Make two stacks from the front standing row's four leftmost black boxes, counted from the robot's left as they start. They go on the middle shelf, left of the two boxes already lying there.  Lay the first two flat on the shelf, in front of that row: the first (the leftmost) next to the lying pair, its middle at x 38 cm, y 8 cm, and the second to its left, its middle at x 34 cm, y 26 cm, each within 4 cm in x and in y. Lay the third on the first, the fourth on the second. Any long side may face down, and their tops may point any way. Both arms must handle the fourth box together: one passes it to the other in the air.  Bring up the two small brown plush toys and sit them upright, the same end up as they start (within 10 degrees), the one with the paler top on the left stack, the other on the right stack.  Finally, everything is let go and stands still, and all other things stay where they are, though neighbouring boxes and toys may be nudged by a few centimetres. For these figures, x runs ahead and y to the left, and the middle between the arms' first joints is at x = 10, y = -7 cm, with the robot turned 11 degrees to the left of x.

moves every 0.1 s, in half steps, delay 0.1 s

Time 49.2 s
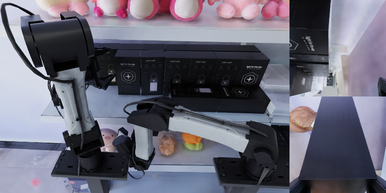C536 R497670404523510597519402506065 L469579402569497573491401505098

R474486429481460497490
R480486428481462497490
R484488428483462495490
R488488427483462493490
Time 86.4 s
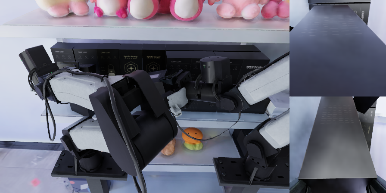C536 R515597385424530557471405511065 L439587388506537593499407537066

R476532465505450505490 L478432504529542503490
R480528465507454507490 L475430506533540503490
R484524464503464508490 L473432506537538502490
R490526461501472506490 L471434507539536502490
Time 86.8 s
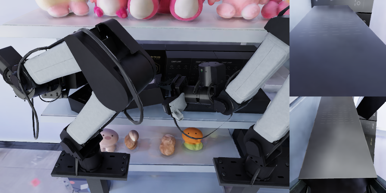C536 R513603386417528549470405504065 L430587387514538592500408538066

R494528461499476504490 L469438507543532503490
R496528462499478504490 L463438510547530504490
R487522472500480500534 L457442511551526504490
R481514481502482498534 L451444512554522505490
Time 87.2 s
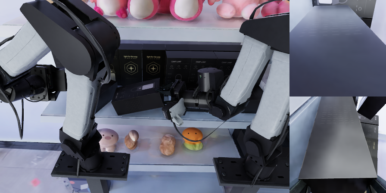C536 R512607386416527548471404502075 L423589387523536591501407536066

R481522481499484494522 L443450513556516507490
R483526481499484492500 L436456515556512507490
R482532475498484490500 L444468515550508498490
R481534473498482488500 L450480518547506490490
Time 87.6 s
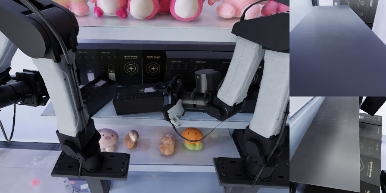C536 R512610387418530548466406502097 L415594387530531590504405531066

R502528465496484488500 L464468518543500493490
R524520460494486487500 L468454517544494499490
R526512451494482491500 L472436517542490497490
R521498444497478494500 L474434516539488492490
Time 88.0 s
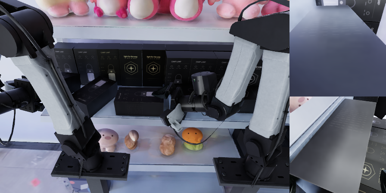C536 R513615385420539546458409504097 L414597387535529589508404528066

R523494456497482496500 L474442514535488490490
R528502461495486497500 L478448512530490487490
R528502471496492499500 L480454511527492490490
R523508468492492499500 L480458511525492492490
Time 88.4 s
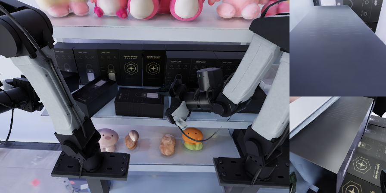C536 R517611386421538549456410500097 L413597387535529589509404527066

R521512466489492498500 L482462511523492492490
R521514466489492498500 L484464511523492490490
R519512468492492499500 L484464511523492490490
R519512470492492499500 L482464513523492492490
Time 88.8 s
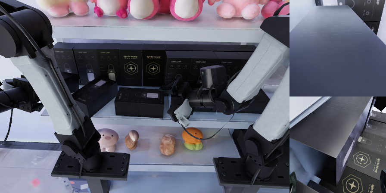C536 R519610387423539551455410501097 L413598387535531588511405529066

R519516470492492499500 L482464513521492493490
R513516467492492499500 L484462513523492490490
R506518463490488500500 L486460512524492488490
R504520461490488500500 L484456515526490488490
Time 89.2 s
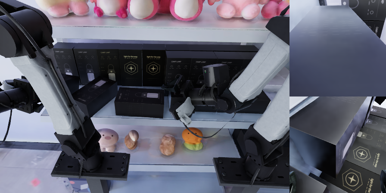C536 R521609388425539552455411502097 L412599386535534587513406531066

R504520463490488502500 L484456515526490488490
R504520463490488502500 L486454514526490486490
R504520463490488502500 L488454514526490486490
R498516466492488501500 L486454514526492488490
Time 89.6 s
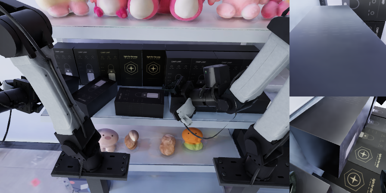C536 R522610387425541552454411503097 L412599386535533588512406531066

R496508474494490503500 L488456514526492488490
R495504483494492503500 L490462514525494490490
R496502488496494503500 L496470511521494493490
R497500494 L495474509517496495490
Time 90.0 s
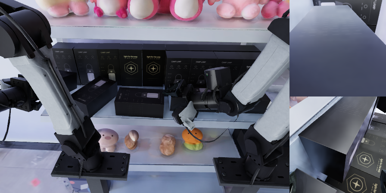C536 R522611384422541547455411504097 L411596387534527590508404526066

L499480506513496496490
L499486504510498498490
L500492502
hold
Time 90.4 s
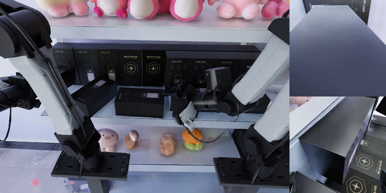C536 R522611383422541546455411503097 L410593388533521592506402520066

hold
hold
hold
hold
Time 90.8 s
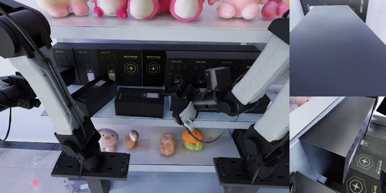C536 R522611383422541546455411503097 L410593388533521592506402520066

hold
R493460521499516508460
R486418541499530518460
R494392548502540526460
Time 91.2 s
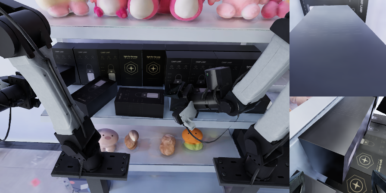C536 R522609384423540550457410506059 L410593388533521592507402520066

R502382548503544530460
R526412548500546524460
R541430554499548520471
R550452557499548516487
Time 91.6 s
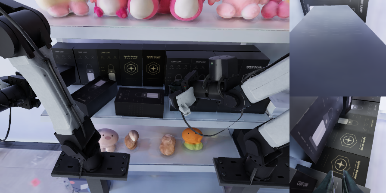C536 R524595389430530564470405512000 L410593388533521592507402520066

R556460556498548514500
R564468556498548512500
R568472554498548511500
R570486553495548509500
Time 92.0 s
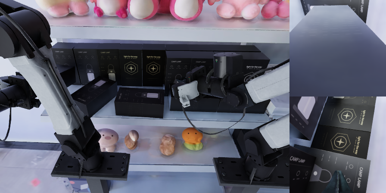C536 R533593395444529578477405519000 L410593388533521592507402520066

R569496552493548507500
R569496552495546507500
R569494552497546507500
R572494555497544507500
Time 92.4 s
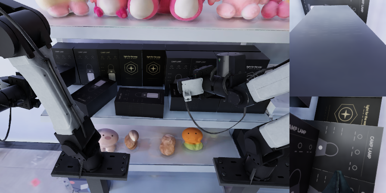C536 R543595401461532586483405528000 L410593388533521592507402520066

R574492557499544506500
R542492558501526506500
R507490556503510506500
R491492556
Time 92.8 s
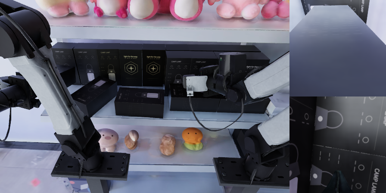C536 R551597408474533591489406531000 L410593388533521592507402520066

R491492554502500502500
R491492556
R491492554
R493492558504502501500
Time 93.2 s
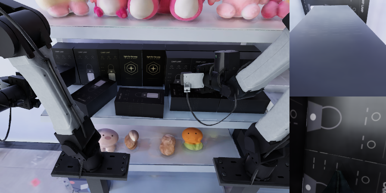C536 R550599414474534591489406532000 L410593388533521592507402520066

R499494559504504501500
R485494547504508501500
R469490533507512503500
R463490524507514503500
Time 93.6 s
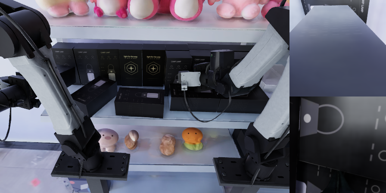C536 R548601419475534591489406532000 L410593388533521592507402520066

R463492520505516503500
R455488520505516505500
R444484517505514507500
R435486513505514505500
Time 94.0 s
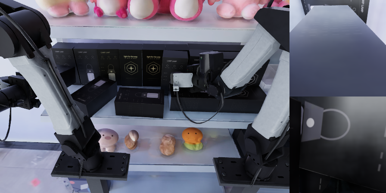C536 R542602419481534592490406532000 L410593388533521592507402520066

R430492507503512506500
R426494506501512506500
R426494506501512506500
R420494505503510506500
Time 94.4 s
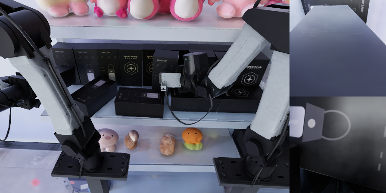C536 R532602419485534593492406533000 L410593388533521592507402520066

R414494506503508506500
R450496482501504504500
R491494457
R513494453
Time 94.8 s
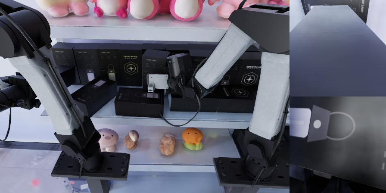C536 R523604416485534593492406533000 L410593388533521592507402520066

R524476445500506502500
R521456444503508504500
R478430467516510512540
R435414498530512519540
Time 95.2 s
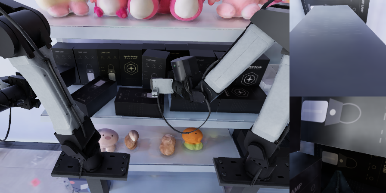C536 R526599407485533593492406533015 L410593388533521592507402520066

R431434509525510516540
R447454511516510514540
R470474503510508509540
R472478503508506509531
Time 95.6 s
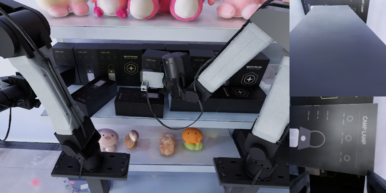C536 R517592407485523596499403523082 L410593388533521592507402520066

R472478505508504509515
R470478505508504509506
R470480503507504507500
R470480503505502507500
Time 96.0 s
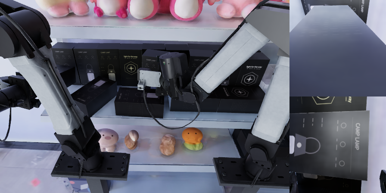C536 R514590407484520597501402521097 L410593388533521592507402520066

R474480502505502507500
R478482504505502507500
R482486503505504505500
R485488505503504504500
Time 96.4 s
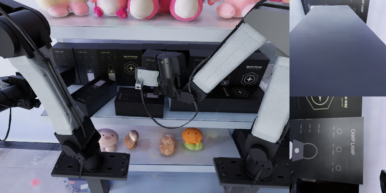C536 R513589407484519597502402519097 L410593388533521592507402520066

R485488505
R485488505503502506500
R485490505
R488494502
